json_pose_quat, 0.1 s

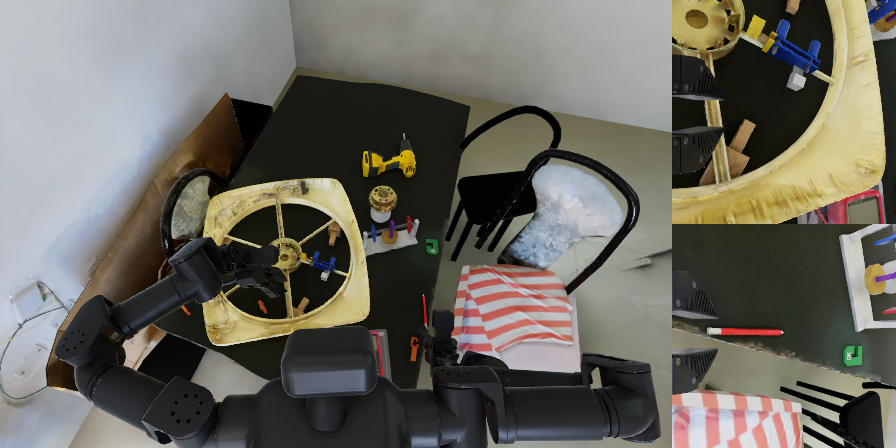R 280 -299 52, 64 -6 -77, -9 -100 0, 29. L 412 139 129, 11 -45 -89, -99 1 -13, 27. Camera -105 -22 1185, 57 -1 -82, -4 -100 -2
{"right": {"position": [0.280, -0.299, 0.052], "rotation": [0.017, 0.939, -0.041, 0.342], "gripper": 0.029}, "left": {"position": [0.412, 0.139, 0.129], "rotation": [0.116, 0.672, -0.702, 0.206], "gripper": 0.027}}

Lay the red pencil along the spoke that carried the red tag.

{"right": {"gripper": 0.030}, "left": {"position": [0.410, 0.157, 0.127], "rotation": [0.117, 0.622, -0.754, 0.176]}}
